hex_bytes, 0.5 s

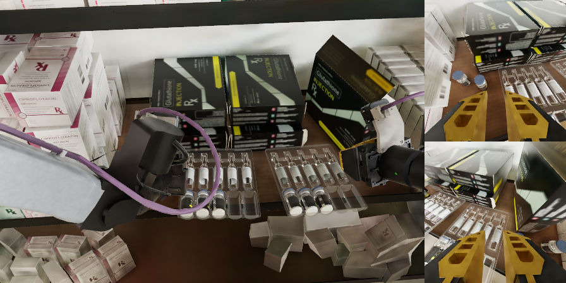R 254 476 448, -39 52 76, 89 2 45, 23. L -81 492 440, 13 56 82, 99 -3 -13, 23. Camera 569, 0 71 71, 100 0 0

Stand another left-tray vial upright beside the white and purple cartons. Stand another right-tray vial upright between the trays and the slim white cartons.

7AC5DB7D47274208C5C2778FA937AD8263D176DC26
